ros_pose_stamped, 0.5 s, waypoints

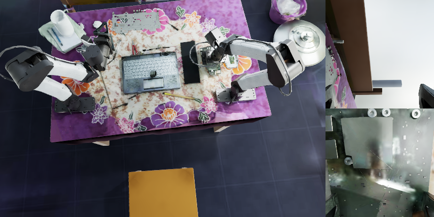R 196 -308 32, 25 3 -97, 5 -100 -2, 84. L 294 204 192, 98 -17 -1, 1 -1 100, 84. Camera -312 -16 987, 26 -2 -96, -7 -100 0
right_pose: {position: {x: 0.1957, y: -0.3080, z: 0.0318}, orientation: {x: -0.992, y: -0.022, z: -0.126, w: 0.014}}
right_gripper: {position: 0.0841}
left_pose: {position: {x: 0.2938, y: 0.2041, z: 0.1917}, orientation: {x: 0.548, y: 0.455, z: 0.454, w: 0.535}}
left_gripper: {position: 0.0836}

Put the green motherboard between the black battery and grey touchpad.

right_pose: {position: {x: 0.2026, y: -0.3118, z: 0.0179}, orientation: {x: -0.991, y: -0.011, z: -0.135, w: 0.003}}
right_gripper: {position: 0.0735}
left_pose: {position: {x: 0.2938, y: 0.2039, z: 0.1918}, orientation: {x: 0.547, y: 0.455, z: 0.454, w: 0.536}}
left_gripper: {position: 0.0840}
